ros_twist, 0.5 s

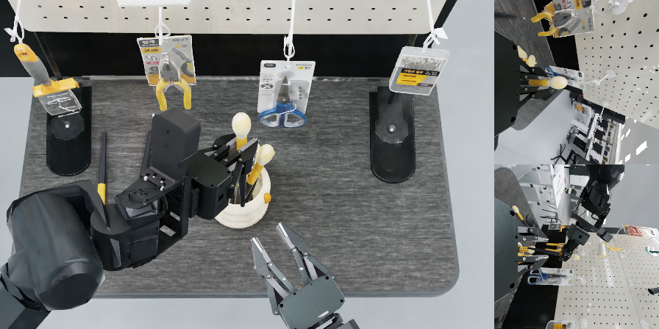R 400 -28 254, 82 55 16, 55 -83 8, 30. L 514 15 297, 71 -56 -43, -53 -83 19, 13. Camera 132 -9 1143, 39 2 -92, 5 -100 0

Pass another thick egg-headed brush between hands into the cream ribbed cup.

right_twist: {linear: {x: -0.032, y: 0.024, z: 0.020}, angular: {x: -0.58, y: -0.40, z: 0.07}}
right_gripper: {position: 0.030}
left_twist: {linear: {x: 0.031, y: 0.024, z: -0.014}, angular: {x: 0.10, y: -0.36, z: 0.21}}
left_gripper: {position: 0.000}
